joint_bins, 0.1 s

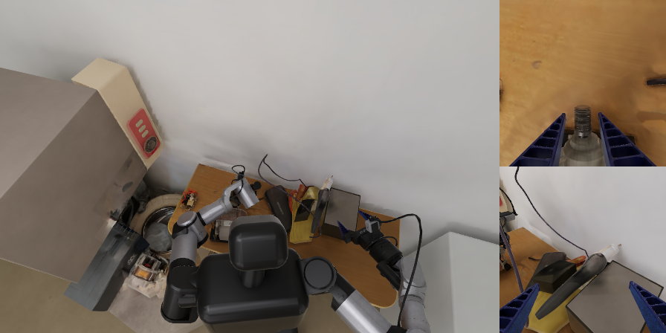R joints 75 -51 -50 -124 10 -41 -10, 243 -427 293, 90 34 -27, 35 -94 -2, 103. L joints -69 18 -53 -75 31 97 42, 481 55 80, 40 21 -89, -17 -94 -30, 39. Camera -150 0 1364, 54 -3 -84, -9 -100 -2

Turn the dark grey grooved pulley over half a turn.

128 128 128 128 128 128 128 255 125 130 124 128 131 126 126 30
